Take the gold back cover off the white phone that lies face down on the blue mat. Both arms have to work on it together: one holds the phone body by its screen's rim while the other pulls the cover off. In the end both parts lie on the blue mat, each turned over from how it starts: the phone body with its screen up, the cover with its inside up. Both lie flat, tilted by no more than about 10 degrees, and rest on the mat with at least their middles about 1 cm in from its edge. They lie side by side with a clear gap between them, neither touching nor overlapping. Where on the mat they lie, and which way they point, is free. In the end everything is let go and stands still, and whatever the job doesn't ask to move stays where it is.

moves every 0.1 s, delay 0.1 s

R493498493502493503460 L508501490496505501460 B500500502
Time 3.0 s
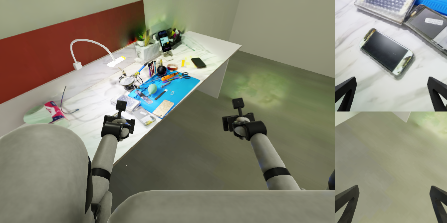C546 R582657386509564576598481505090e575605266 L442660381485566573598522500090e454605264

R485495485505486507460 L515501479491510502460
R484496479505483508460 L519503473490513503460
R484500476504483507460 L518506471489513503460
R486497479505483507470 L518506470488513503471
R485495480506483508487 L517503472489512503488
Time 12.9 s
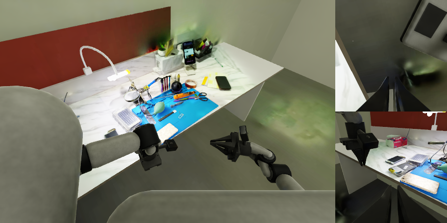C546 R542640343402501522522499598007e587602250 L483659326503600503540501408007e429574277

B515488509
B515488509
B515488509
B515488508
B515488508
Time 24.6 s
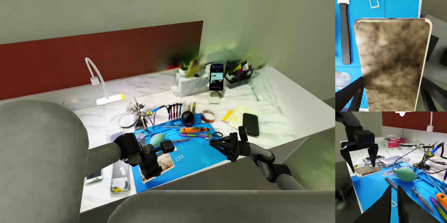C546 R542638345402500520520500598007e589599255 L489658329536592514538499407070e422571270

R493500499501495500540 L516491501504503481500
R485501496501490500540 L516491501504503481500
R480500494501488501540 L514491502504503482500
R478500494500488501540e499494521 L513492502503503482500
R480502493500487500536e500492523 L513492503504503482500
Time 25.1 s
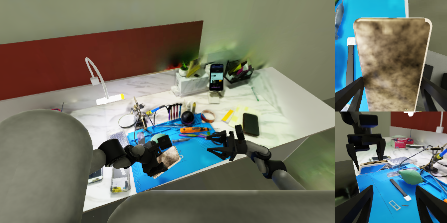C546 R537639345400500510510499600061e588598259 L497653331562576518532497405070e418571264

R483499495501487500520 L514492503504503482500
R486499498501490500506 L515491502504503482500
R481499496501491500500 L514491503504503482500
R480501493500491500500e497493517 L518488504504503481500
R483502493500492500500e498491518 L517488505504502481500
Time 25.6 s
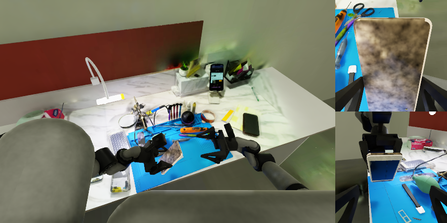C546 R527640341401500490490499599089e585596268 L503649334584550520524497403070e421577261

R488500498501495500500 L517488505505503480500
R490499500501497500500 L517488505505503480500
R490500497500497501500 L511492502503501488500
R492501496e501495508 L510492502503501489500
R493502496e503493508 L510490504503502488500
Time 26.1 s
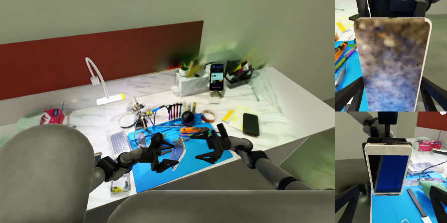C546 R523640341401500485485499599089e584594272 L509645335595527519520498402070e427585259

R495500500 L510490506503501488500
R500500502 L508493502502501492500
L506494502502501493500
R499501499 L505493503502501492500
R498501498e503494505 L506492504503501491500
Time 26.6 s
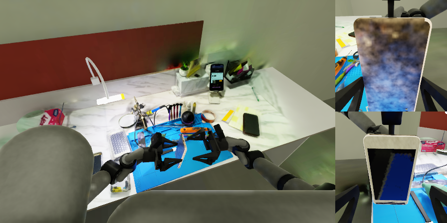C546 R521640340401500484484499599089e584593274 L513643336598512517517499402070e433590260

R498501499e504493506 L507492503503501491500
R500500500 L506493503502501492500
R501499502 L504495502501501495500
L501496502
L500497502
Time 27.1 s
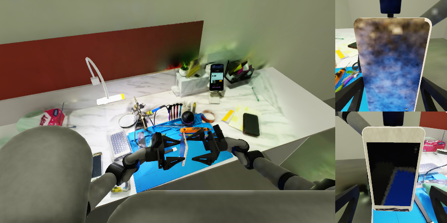C546 R520640340401500484484499599089e585591276 L515641337599502515515500401070e437594261

L500497501
L500497501
L499497501
L500497501
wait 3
R497501499500500500495
R494501498500500500495
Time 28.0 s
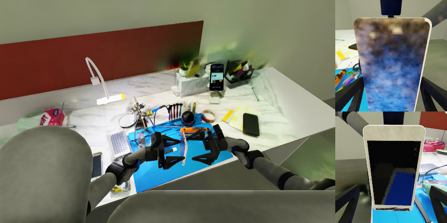C546 R520640340401500484484499599088e585591276 L515640338599501515515500401070e438594261

R491502498
R491501497
R492501497
R492501498
R492503497e499497504
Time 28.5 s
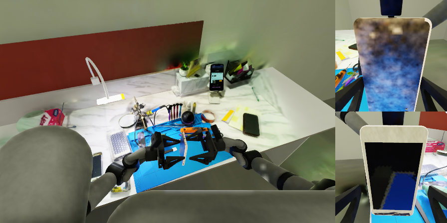C546 R518640340401500485485498599084e585591276 L515640338599501515515500401070e438594261

R491503497e499497505
R494501500
R497498504
R496498502
R496499501
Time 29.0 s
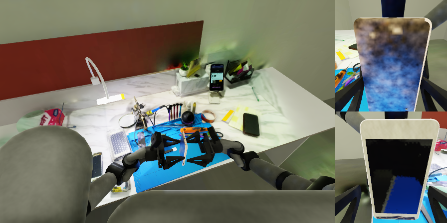C546 R516641338401500484484499599084e585591277 L515640338599501515515500401070e438594261

R497499501
R497499501
R497499501
R497499501
R498499501
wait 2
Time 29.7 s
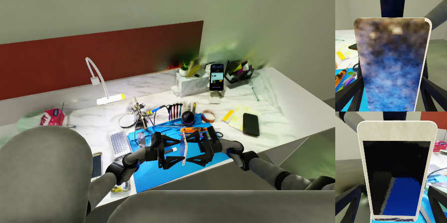C546 R515641339401500484484499599084e584591277 L515640338599501515515500401070e438594261

hold
R499500500
R498500499
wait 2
R500502499
R500502499
R500501499
R501502499
R501502499
hold
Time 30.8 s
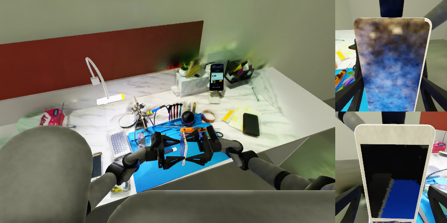C546 R514641339401500485485498599084e584591277 L515640338599501515515500401070e438594261

hold
hold
R500500499499500500476
R500500499500500500476
R501500500500500500488
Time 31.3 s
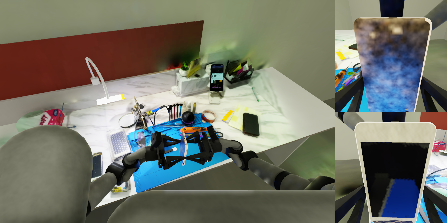C546 R514641339401500485485499599071e584591277 L515640338599501515515500401070e438594261

R500499500500500500491
R500500500500500500491
R500500500500500500491
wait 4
L497500499
L495500499
L492500499
L490499499
L487499499
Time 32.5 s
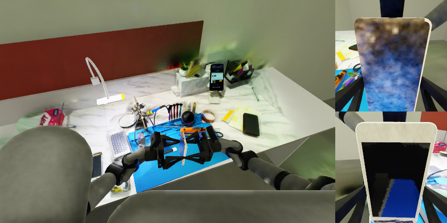C546 R514640339401499484484498599070e584591277 L515640337599500515515500401070e437594261

R502501501 L484500499
R503501501 L481500500
R506502502 L478501500
R504501502 L483502498
L488502497
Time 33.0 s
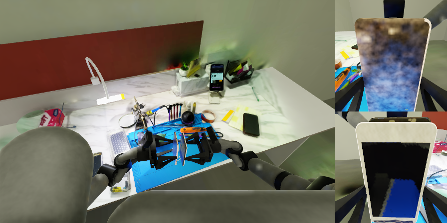C546 R514641338401500484484499599070e584591277 L507639337599500515515501401069e435592259

L489502497
L492503498
L493503498
L492502498
L490503498
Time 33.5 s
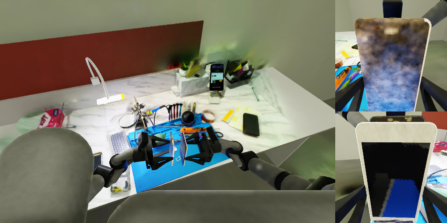C546 R514641338401500484484499599070e584591277 L504639336599499515515501401070e433592259

L490503498
L493503498
L496503499
L498503499
L498502500
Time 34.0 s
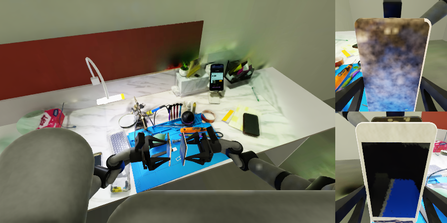C546 R514641338401500484484499599070e584591277 L501639336599500515515501401069e432591258

L498502500
L498502500
L498502499
L499502499
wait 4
R504505502502500492490
R509510504504499485490
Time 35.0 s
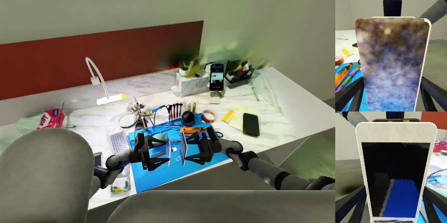C546 R514642339401503485485499599070e586589278 L501639336599500515515500401069e432591258

R513510505505497482490
R514510506505498481490
R513509505506498481490
R513509505506498482490
R514509505505498482490
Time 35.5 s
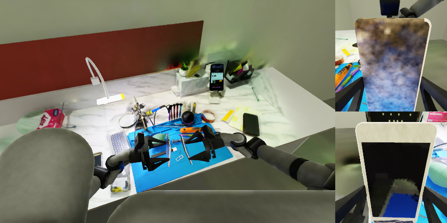C546 R519647341407534483481497598070e593582280 L501639336599500515515500401069e432591258

R513509505505498481490
R512509506505497481490
R513508506505497482490
R513508506506498482490
R512509506506498482490
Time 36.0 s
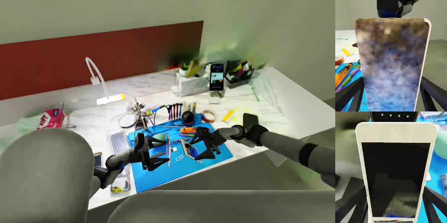C546 R526654344427567485476496597070e598572283 L501639336599500515515500401069e432591258

R512508506505498482490
R512508506505498482490
R511507506505497482490
R511508506505497482490
R509507507506498483490
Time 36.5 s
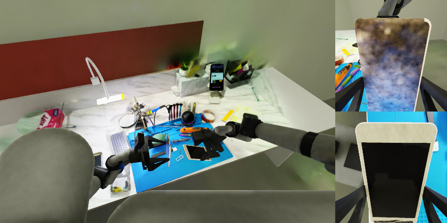C546 R534659346452587488472498596070e598566286 L501639336599500515515500401069e432591258

R505506507506497483490
R505506507505497483490
R506506507505497483490
R506508506504497483490
R507509504504497483490
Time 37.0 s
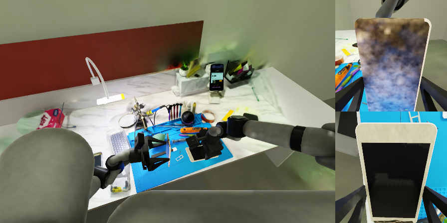C546 R539664349483598496468498595070e594564291 L501639336599500515515500401069e432591258

R504511503502498489490
R500512501500499495490
R500513500
R499512497500500498490
R498510497
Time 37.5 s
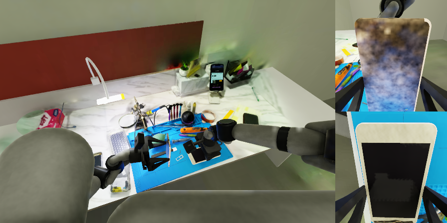C546 R542669351498600499466500594070e589566293 L501639336599500515515500401069e432591258

R497508498
R498509499500499499490
R499510498
R497507498
R496504498
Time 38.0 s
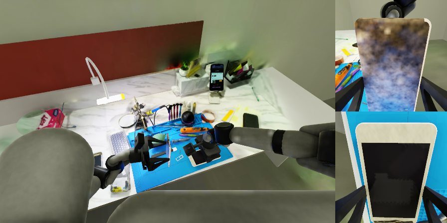C546 R543673350501600499466501594070e587568294 L501639336599500515515500401069e432591258

R496502499
R496501500
R496501500
R497501499
hold
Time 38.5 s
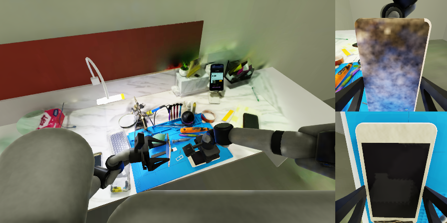C546 R542674350500600499466501594070e587569294 L501639336599500515515500401069e432591258

hold
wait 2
R500502500
R500503500
R500504500
R500504500
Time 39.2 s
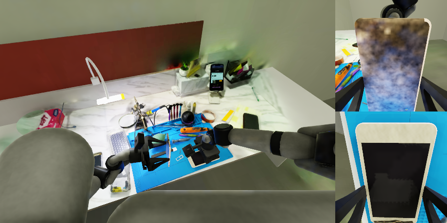C546 R542675350500600499465501594070e586569293 L501639336599500515515500401069e432591258

R499504500
R499504500
R499504500
R500500500
hold
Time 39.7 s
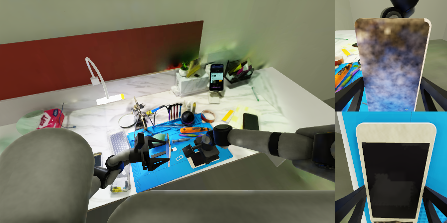C546 R542676350500600499465501594070e585570293 L501639336599500515515500401069e432591258

R500500499
R501499499
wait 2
R503500499
R502500499
hold
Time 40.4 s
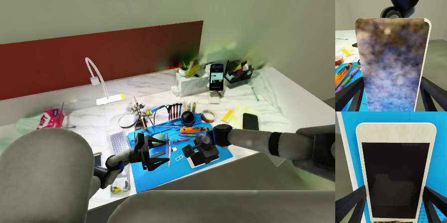C546 R541676350499600499465500594070e586570293 L501639336599500515515500401069e432591258

R500500500500500500514
R500500500500500500513
R500500499500500500509
hold
hold
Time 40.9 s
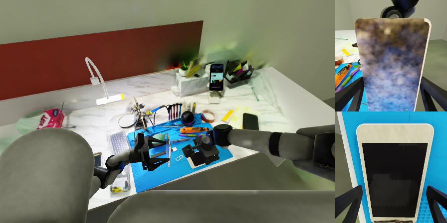C546 R541675350499600499465500594081e586569293 L501639336599500515515500401069e432591258

hold
R500488500499501500500
R500474500499501501500
R495474500498501508509
R494481499497501513509
R493490494495501516505
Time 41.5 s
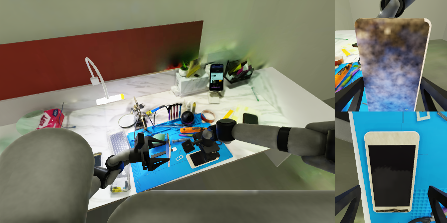C546 R539667350492600498466499594086e590566293 L501639336599500515515500401069e432591258

R489493492495502517500
R485494491495502518500
R485493492495501519500
R486493492495501519500
R488493493495502518500
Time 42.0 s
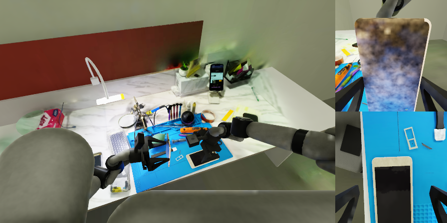C546 R532661347458590490469496595089e596567288 L501639336599500515515500401069e432591258

R489494492494502518500
R488494492494502518500
R488494492494502518500
R487493491495501518500
R487493491495501518500
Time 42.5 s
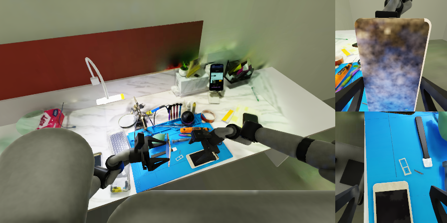C546 R526657345431571486476495597089e596573284 L501639336599500515515500401069e432591258

R484492491494501519500
R482491492494501520500
R482491492495501519500
R482491492495501519500
R483490492495501520500
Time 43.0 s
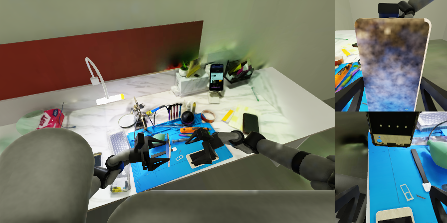C546 R520653342412544484480496598089e592581281 L501639336599500515515500401069e432591258

R483490492495501520500
R483491492495501519500
R482490493496501519500
R483489493496501520500
R483492494497500514500
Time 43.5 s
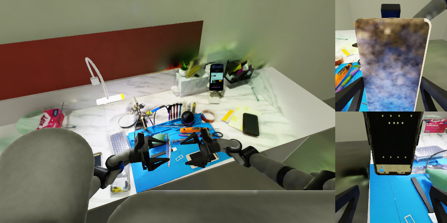C546 R514648340402515484484498599089e585589279 L501639336599500515515500401069e432591258

R483496495499500507500
R487496497500500505500
R490496498501500504500
R490497497500500504500
R491498497500500504500
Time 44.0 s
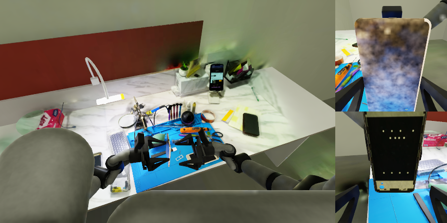C546 R508647338401503485485499599089e579593278 L501639336599500515515500401069e432591258

R491497497500500504500
R492497498500500503500
R495497499
R497497500
R498498500
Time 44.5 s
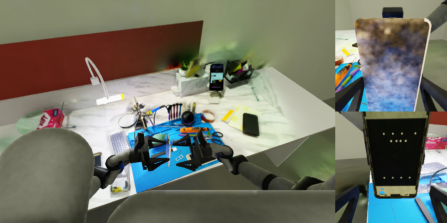C546 R506646337401501485485500599089e578594278 L501639336599500515515500401069e432591258

R498498500
R498498500
R498498500
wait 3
R495500499500499500493
R490500499500499500493
R492500499
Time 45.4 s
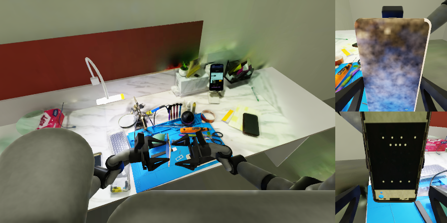C546 R504645337401499485485499599084e577594278 L501639336599500515515500401069e432591258

R493501499
R494502500
R494501500
R493501500
R493501500
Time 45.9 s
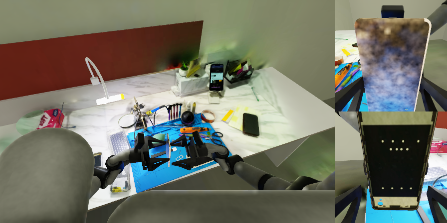C546 R501645337401499485485498599082e576594278 L501639336599500515515500401069e432591258

R493501500
R494501500
R496501500
R496502500
R497502500
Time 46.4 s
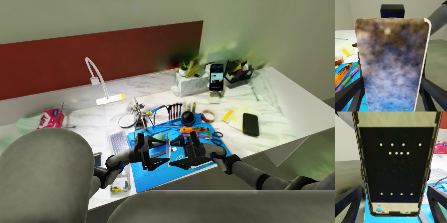C546 R499645337401499485485498599082e575594278 L501639336599500515515500401069e432591258

R498502500
R500503500
R500503500
R500503500
R500503500
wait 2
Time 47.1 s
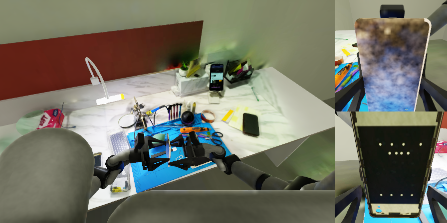C546 R498645337401499485485499599082e575594278 L501639336599500515515500401069e432591258

hold
hold
R500500500500500500482
R500500500500500500482
R500500500500500500491
R500500500500500500495
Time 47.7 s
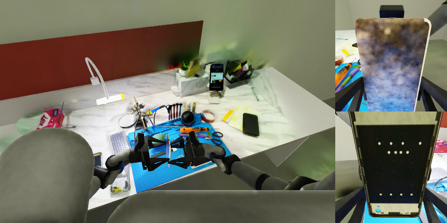C546 R498645337401499485485499599069e575594278 L501639336599500515515500401069e432591258

R500500500500500500495
R500500500500500500495
R500500500500500500505
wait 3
L500500500500499500514
L500500500500500500513
L500500500500500499508
hold
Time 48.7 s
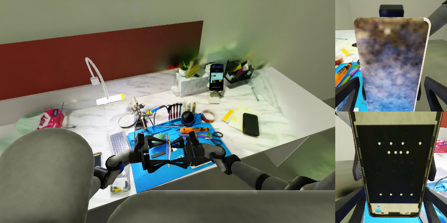C546 R498645337401499485485499599069e575594278 L501640335599500515515500401081e432591258

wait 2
R500501500500500499500 L486499497500499500500
R500501500500500498500 L472499495
R500503500502499493500 L464496492500494501508
R501507500504499487500 L466492491500489501508
R502504502503499489500 L478495491499490500505
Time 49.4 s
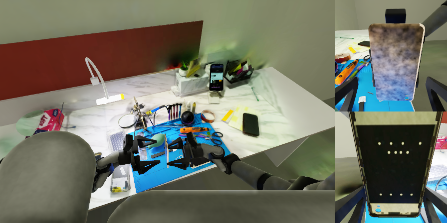C546 R497647336401506484484499599069e577593278 L490637334598500522522501402087e427587255

R504503504504499489500 L477495491499490500500
R503507502504499486500 L472488492500486500500
R502505501504499488500 L476490492500489500500
R502504503504499488500 L474494490499489501500
R502507502504499485500 L471490491499485500500
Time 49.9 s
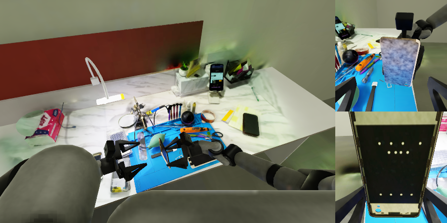C546 R497650336405527483482497598069e584588280 L477633330591500541541501409090e418578247

R502504502504499488500 L476492491499489500500
R503504504504499488500 L475493491499489501500
R503508502504499485500 L471488492500485500500
R501504502504498488500 L476492491499489500500
R501503504505498487500 L490499495499496500500
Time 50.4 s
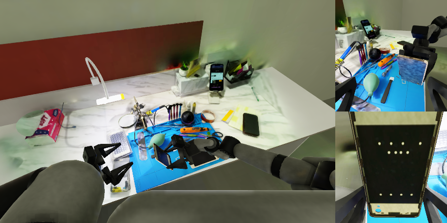C546 R496654335415549482478497598069e587582283 L463628326580500561561501420090e411567244

R502507503505499483500 L499499499
R500506502506498482500
R501506504506498482500
R500506505506498482500
R496503504507498483500
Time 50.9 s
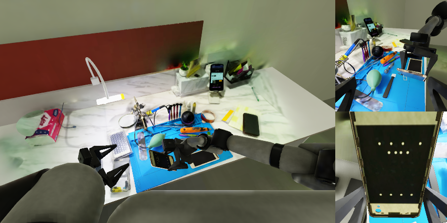C546 R498659335435574484475498597069e587576288 L461628325579501562562501421090e410564245

R494502503507497483500
R495503504506497482500
R495504504506497482500
R494503503506497483500
R497505501505498482500
